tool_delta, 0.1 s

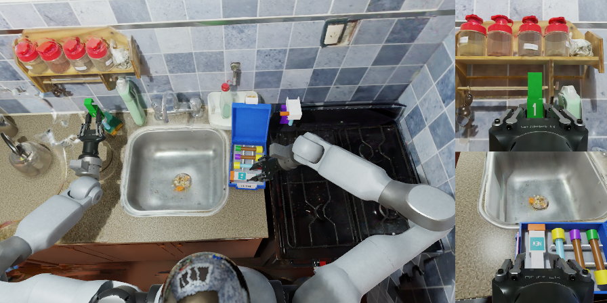R 66 1086 423, -57 82 5, 8 -1 100, 40. L -503 914 611, -2 -17 99, 100 0 2, 26. Camera 1143, -2 90 43, 100 2 0

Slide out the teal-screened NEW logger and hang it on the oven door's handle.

R499501500500500500501 L496481524500500500474
